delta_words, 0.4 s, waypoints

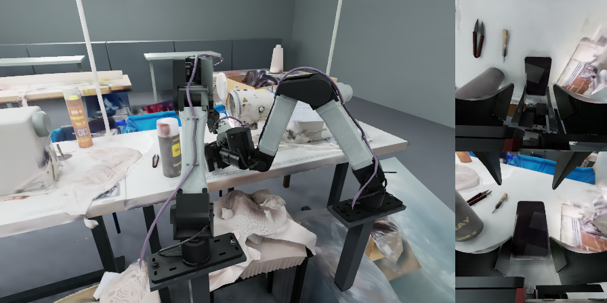R -50 450 828, -57 18 80, 80 -9 59, 77. L -106 369 882, -20 94 27, 80 0 60, 86. Camera 480, 0 46 89, 100 0 0

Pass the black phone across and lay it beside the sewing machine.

R left 19 up 29 away 7 tipaway 2 tipleft 5 close 41 L right 0 open 1
